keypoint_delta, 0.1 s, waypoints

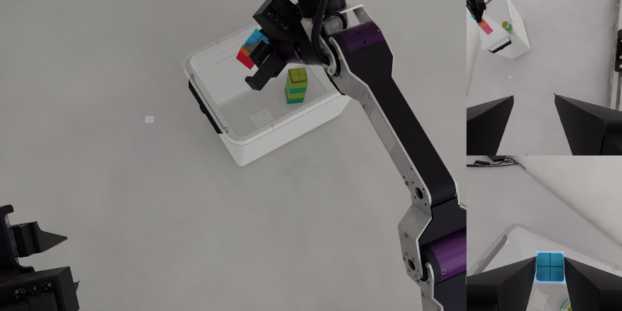R 37 708 501, -50 70 51, 61 -13 78, 31. L -186 594 128, 27 82 50, 21 46 -86, 50. Camera 946, 0 92 40, 100 0 0

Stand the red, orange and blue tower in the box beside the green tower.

R491557513529514502491525455 L500499501501503494499500502
